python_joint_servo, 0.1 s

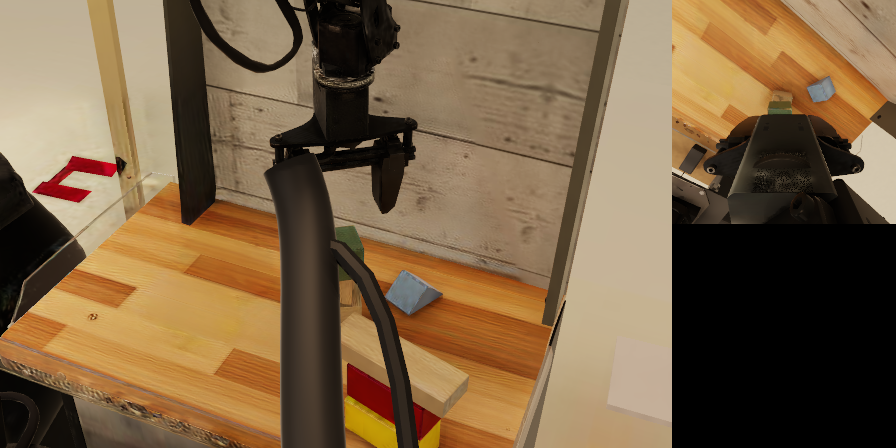R joints -9 10 18 1 62 -45, 310 -53 119, 1 -1 -100, 57 -82 1, 44. Camera -144 -227 453, 75 30 -59, 37 -93 0
arm.servo_j([-0.164, 0.173, 0.309, 0.010, 1.085, -0.791])
arm.gripper.move(0.044)

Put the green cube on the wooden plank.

arm.servo_j([-0.168, 0.195, 0.333, 0.017, 1.076, -0.802])
